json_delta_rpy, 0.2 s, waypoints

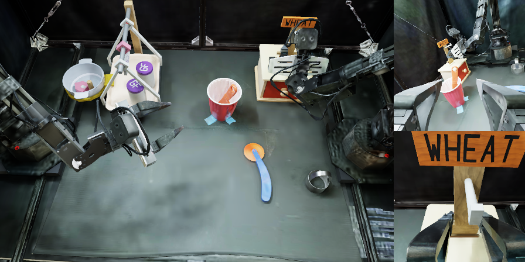R 253 -258 176, 97 -4 -22, -3 -100 5, 28. L -33 61 228, 52 -85 -3, -81 -48 -33, 54. Camera -427 -3 812, 52 1 -85, 3 -100 0

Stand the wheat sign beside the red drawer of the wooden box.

{"right": {"position": {"x": -0.1, "y": -0.7, "z": -3.5}, "rotation": {"roll": -0.3, "pitch": 0.0, "yaw": -0.1}, "grip": 0.00}, "left": {"position": {"x": 0.1, "y": -0.1, "z": -0.1}}}
